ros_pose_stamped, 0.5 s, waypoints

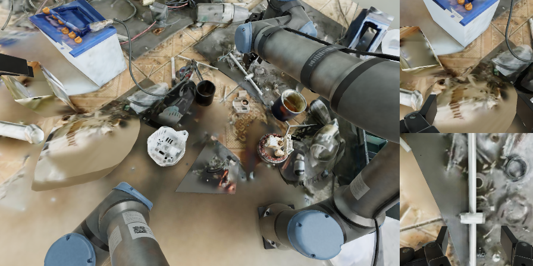R 648 -293 97, 0 0 -100, 42 -91 0, 62. L 379 371 414, 48 -1 -88, -1 -100 1, 88. Camera 105 28 757, 34 -9 -94, -8 -99 7
right_pose: {position: {x: 0.6484, y: -0.2931, z: 0.0968}, orientation: {x: 0.976, y: 0.216, z: 0.001, w: 0.000}}
right_gripper: {position: 0.0619}
left_pose: {position: {x: 0.3795, y: 0.3710, z: 0.4138}, orientation: {x: 0.969, y: -0.004, z: 0.248, w: 0.006}}
left_gripper: {position: 0.0876}

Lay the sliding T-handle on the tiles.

right_pose: {position: {x: 0.6407, y: -0.2970, z: 0.0177}, orientation: {x: 0.975, y: 0.220, z: -0.001, w: 0.000}}
right_gripper: {position: 0.0623}
